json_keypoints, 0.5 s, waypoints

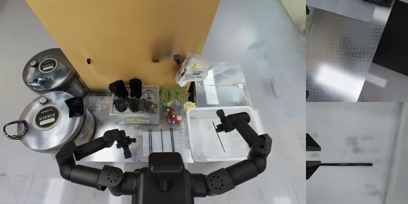R 387 -469 103, 2 0 -100, 23 -97 0, 16. L 261 261 127, 0 -1 -100, -35 93 -1, 107. Camera 13 38 1380, 44 2 -90, 2 -100 -2
{"right": {"points": [384.8, -469.2, 222.7, 382.6, -451.0, 102.7, 391.0, -486.5, 102.7]}, "left": {"points": [260.4, 261.4, 246.6, 238.0, 319.6, 126.1, 283.0, 201.4, 127.1]}}

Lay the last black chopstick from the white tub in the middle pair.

{"right": {"points": [388.6, -493.1, 155.9, 384.8, -475.0, 35.9, 393.2, -511.3, 36.0]}, "left": {"points": [260.3, 261.4, 246.6, 238.0, 319.6, 126.1, 282.9, 201.3, 127.1]}}
